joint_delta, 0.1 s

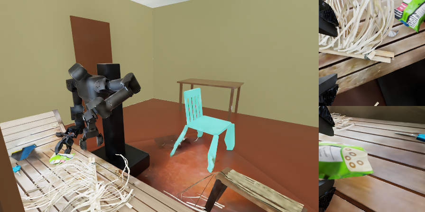R joints 2 -20 61 -106 -96 -39 -30, 351 37 41, 73 32 -60, -54 -26 -80, 76. L joints -30 105 -51 -122 12 -4 -62, 267 380 203, -9 -24 -97, -94 35 0, 69. Camera 802 1329 790, -77 -57 -28, -59 81 0

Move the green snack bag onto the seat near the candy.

R533475508473511487511502 L500500500500500500500501
